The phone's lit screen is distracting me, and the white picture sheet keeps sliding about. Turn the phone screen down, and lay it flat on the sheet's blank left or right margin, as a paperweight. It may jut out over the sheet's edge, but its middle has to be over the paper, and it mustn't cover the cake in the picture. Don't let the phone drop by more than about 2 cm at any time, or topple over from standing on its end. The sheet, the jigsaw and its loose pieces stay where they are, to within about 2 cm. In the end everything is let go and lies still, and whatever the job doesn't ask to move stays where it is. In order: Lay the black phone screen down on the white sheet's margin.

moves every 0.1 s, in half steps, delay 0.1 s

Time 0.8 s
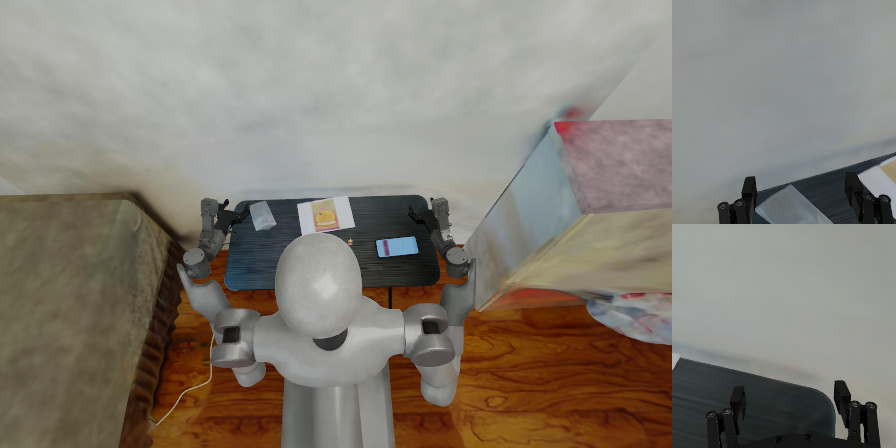C562 R561753399478527594595485527071e566769264 L405748398525526593597496475070e417775278

R456558468496500498500e556450440
R460564462492502503500e554444444
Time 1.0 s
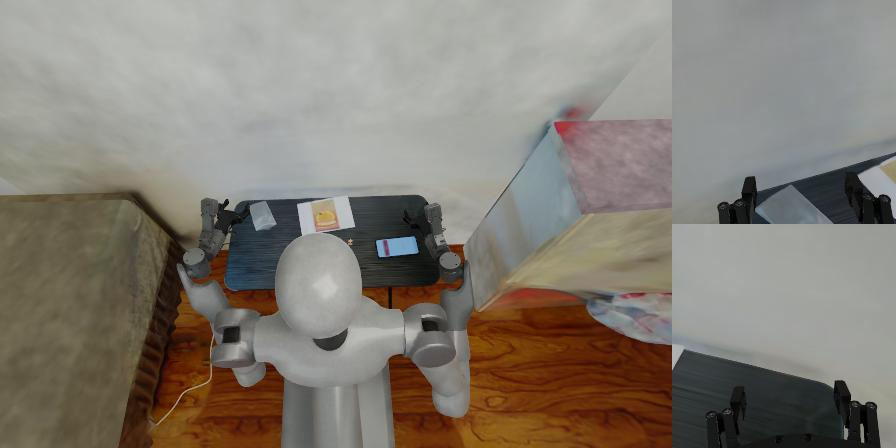C562 R556759396479527594595484526071e573763256 L405748398525526593597496475070e417775278

R463572456489504507500e553440450
R470574449487506507500e550440457
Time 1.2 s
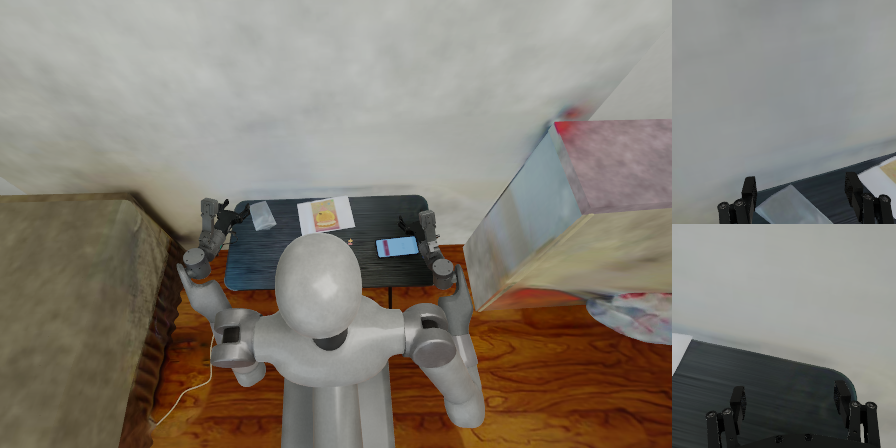C562 R554764393480529594596487525071e577759252 L405748398525526593597496475070e417775278

R474578442485508510500e544440463
R482574442483510510500e539444472
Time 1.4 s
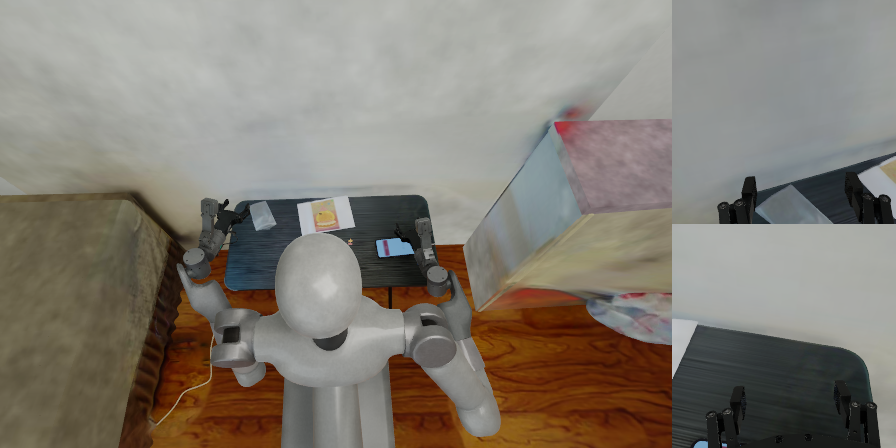C562 R552771389482532593597491522071e582753248 L405748398525526593597496475070e417775278

R488570443481510510500e534450480
R493558449485508508500e527458485
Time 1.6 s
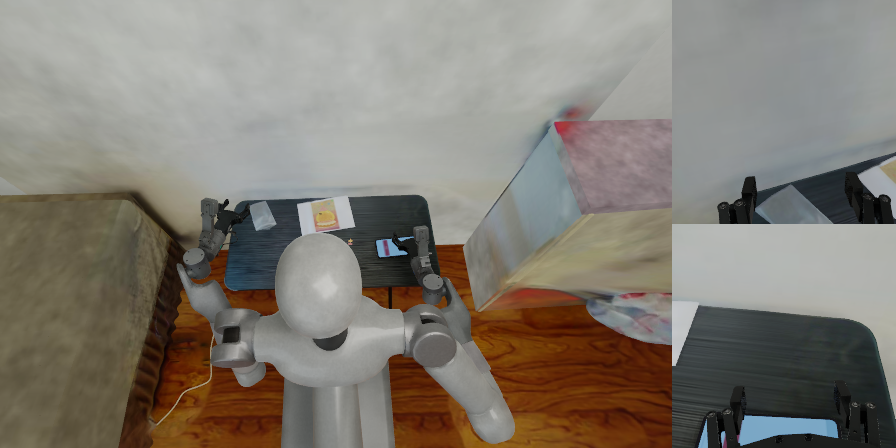C562 R550780382485538591598497517071e586746245 L405748398525526593597496475070e417775278

R496544458488506505500e519470490
R495528474490504503500e512482495
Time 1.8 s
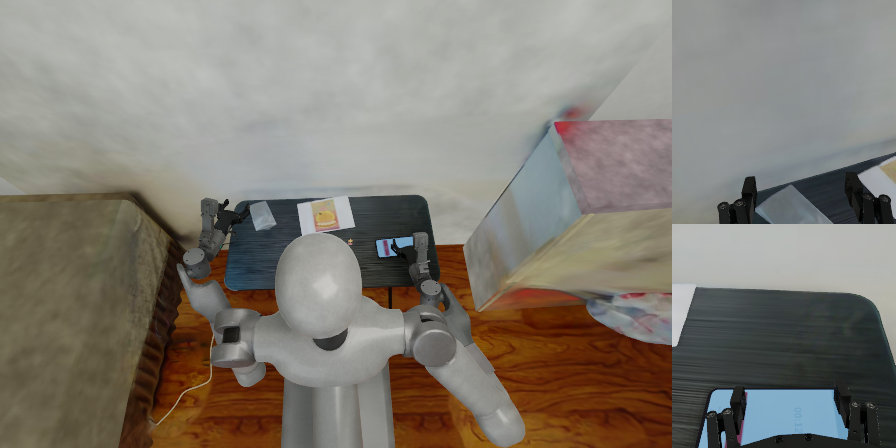C562 R550784377487542590599499515071e588743244 L405748398525526593597496475070e417775278

R497512488e506494499
R498502496
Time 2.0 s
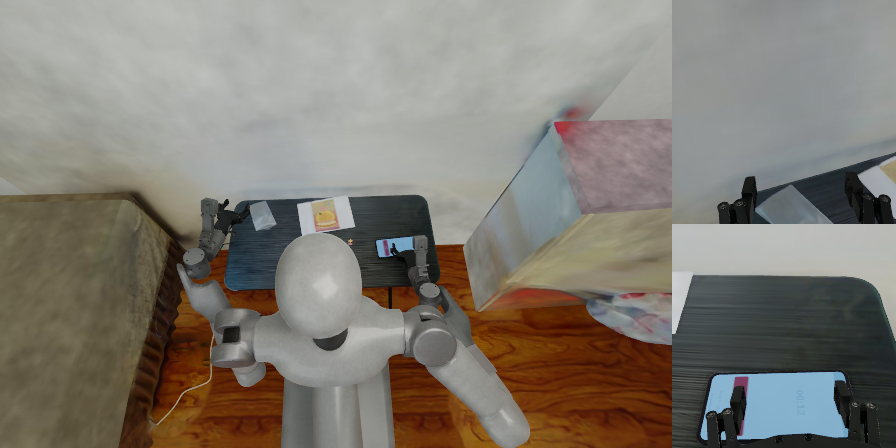C562 R550786376488543589599500514071e589742244 L405748398525526593597496475070e417775278

hold
hold
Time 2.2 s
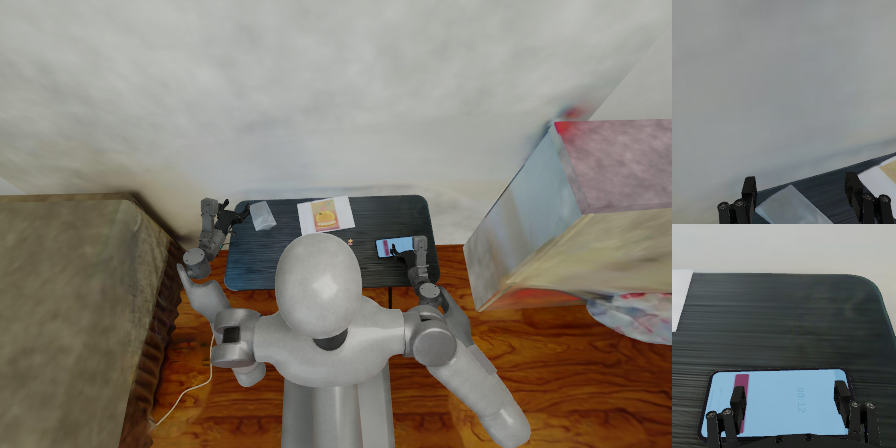C562 R550786376487544589599500514071e589742244 L405748398525526593597496475070e417775278

hold
R499504512498502500500
R501508524494502499500
R501512544488502499500
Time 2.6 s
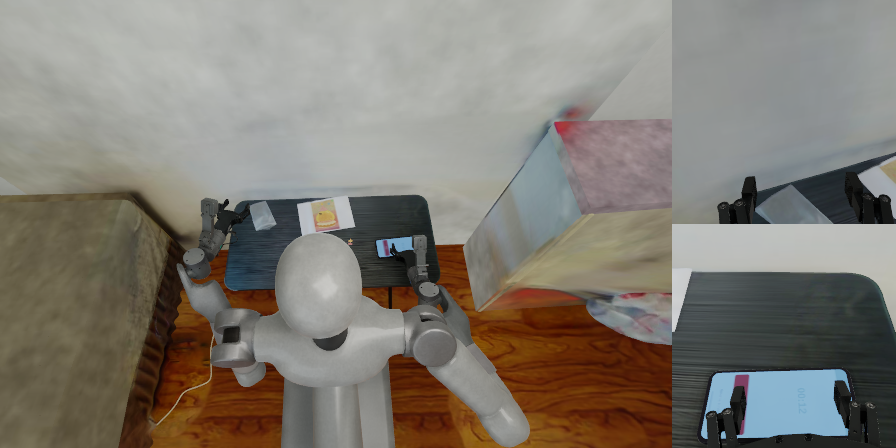C562 R550787377488545588599500513071e589743245 L405748398525526593597496475070e417775278

R502516558484502498500
R503514566486502497500
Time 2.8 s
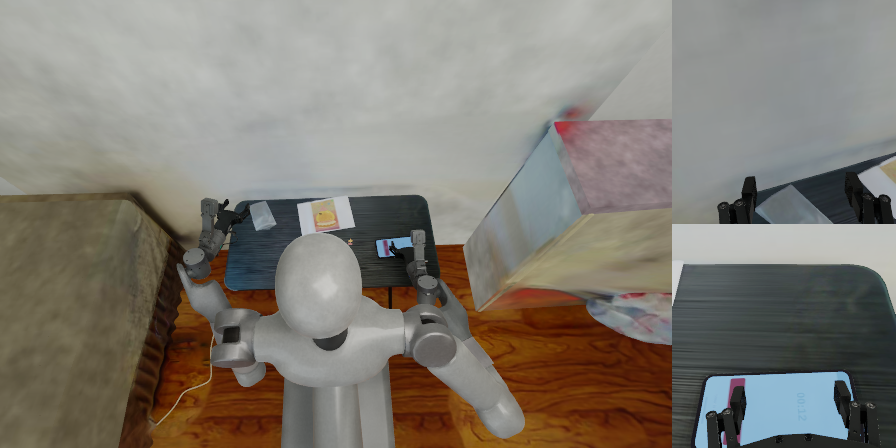C562 R550790383489553584599501512071e589749253 L405748398525526593597496475070e417775278

R503514564486502497500
R502524560486502497500
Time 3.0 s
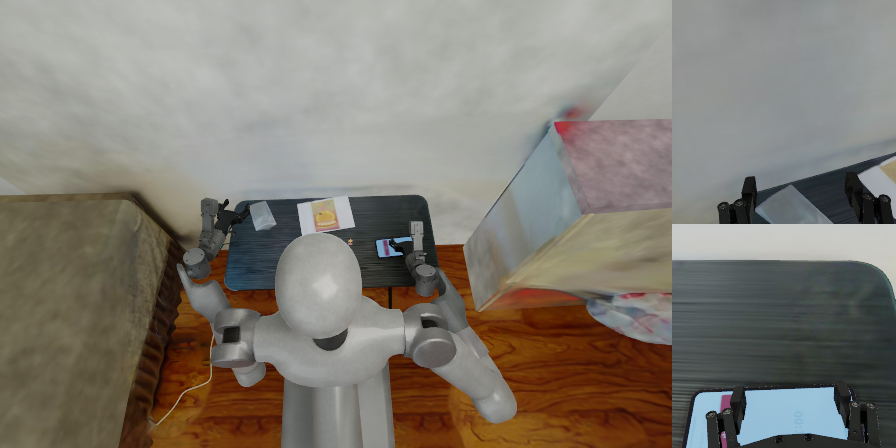C562 R550792388490558581599500512071e588753260 L405748398525526593597496475070e417775278

R502528558488502499500
R502534538492502499500
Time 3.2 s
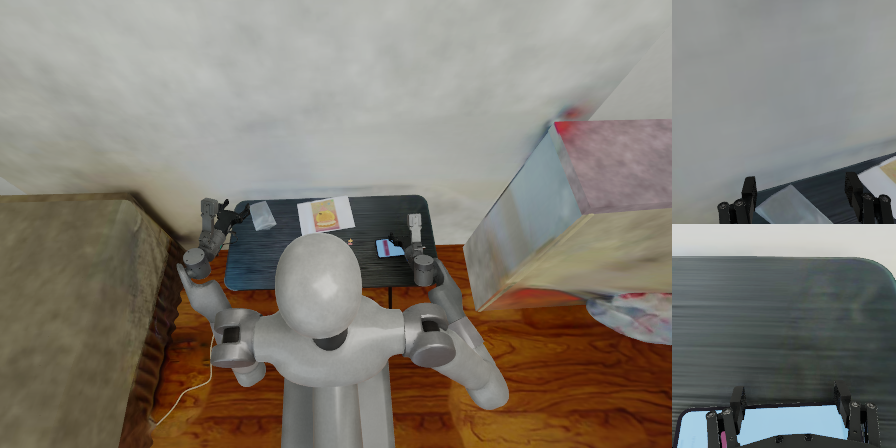C562 R551795393491561579599500511071e587756265 L405748398525526593597496475070e417775278

R502534520496502498500
R500532504
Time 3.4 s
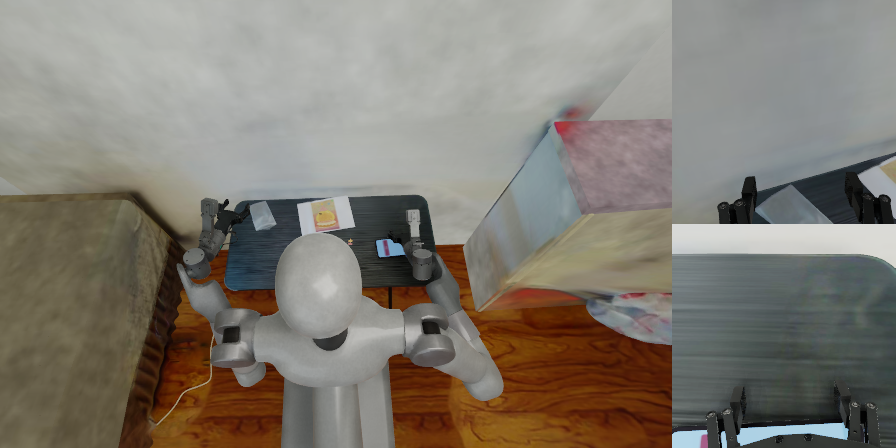C562 R551798396492563577599500511071e586758270 L405748398525526593597496475070e417775278

R500526500
R501514490
